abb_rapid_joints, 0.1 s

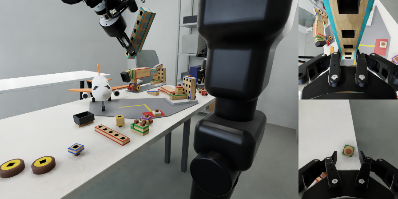R joints 74 -57 -48 56 -54 23 17, 333 -545 66, 26 -5 -97, -18 -98 0, 56. L joints -115 49 48 -98 124 25 -19, 368 110 288, 24 -75 -62, -80 21 -56, 32. Camera -131 587 296, 62 -73 -29, -77 -64 0
T_ROB_R: MoveAbsJ [73.8,-56.9,-48.0,56.4,-53.8,23.0,16.7], vmax, fine, tool0;
T_ROB_R: g_MoveTo 56.3;
T_ROB_L: MoveAbsJ [-115.1,48.9,47.6,-98.4,123.9,25.2,-18.5], vmax, fine, tool0;
T_ROB_L: g_MoveTo 32.2;

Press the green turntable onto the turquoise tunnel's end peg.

T_ROB_R: g_MoveTo 57.7;
T_ROB_L: MoveAbsJ [-115.0,49.0,47.5,-98.4,123.9,25.1,-18.6], vmax, fine, tool0;
T_ROB_L: g_MoveTo 0.0;
